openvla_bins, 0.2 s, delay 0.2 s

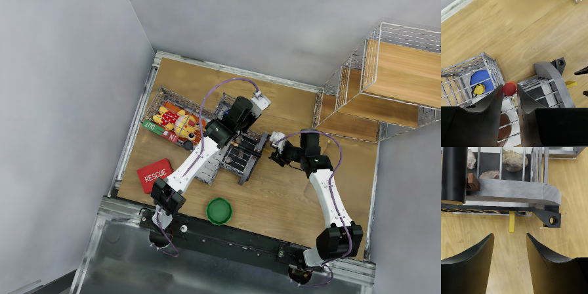R 217 23 1023, -70 -17 70, 41 -89 19, 44. L 113 -113 958, 57 -36 74, 66 74 -15, 18. Camera 1117, 0 -19 -98

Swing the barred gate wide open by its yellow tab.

128 128 129 128 128 129 137 128 128 128 128 127 128 0
